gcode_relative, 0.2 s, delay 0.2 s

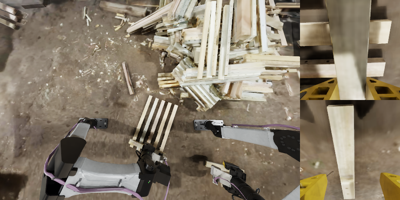R -242 -422 72, -1 -20 -98, 98 -20 3, 61. L -144 20 41, 0 1 -100, -94 34 0, 25. Camera 72 1 606, 16 1 -99, 1 -100 -1

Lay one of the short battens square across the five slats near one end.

T1 G91 G1 X0.7 Y-0.2 Z-10.8 A-0.1 B0.3 C0.0 S62.1
T2 G91 G1 X-0.1 Y-0.2 Z-0.1 A0.0 B0.0 C0.0 S10.6
